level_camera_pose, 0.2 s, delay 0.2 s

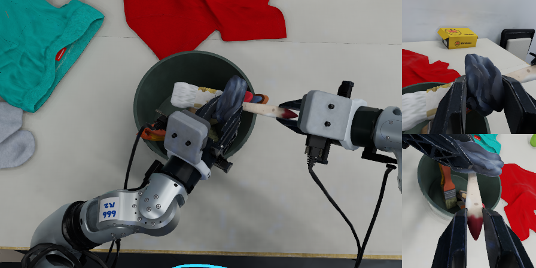R 129 602 219, -74 57 36, 20 -32 93, 14. L 50 613 231, 55 7 83, 83 -19 -53, 29. Camera 842, 2 95 30, 100 -2 0
R532651305426557536520468593014 L513653308555507583583481447029

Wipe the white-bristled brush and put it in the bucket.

R532651305424555534519469593000 L519651305555509583583482447000
